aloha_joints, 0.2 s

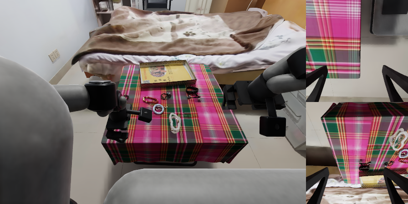R joints 49 97 99 -141 18 -51 -89, 348 -200 216, 32 -1 -95, 2 100 -1, 89. L joints -55 72 -75 -141 -6 58 -57, 351 177 83, 1 0 -100, -100 0 -1, 89. Torso joints 320. Base. Camera 64 62 528, 70 1 -72, 0 -100 -1
[-0.954, 1.263, -1.302, -2.467, -0.110, 1.018, -0.999, 0.99, 0.861, 1.701, 1.724, -2.454, 0.309, -0.896, -1.554, 0.99, 0.320, 0.000, 0.000, 0.000]

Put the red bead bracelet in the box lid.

[-0.954, 1.263, -1.302, -2.467, -0.110, 1.018, -0.999, 0.99, 0.861, 1.701, 1.724, -2.454, 0.309, -0.896, -1.554, 0.99, 0.320, 0.008, -0.006, 0.000]
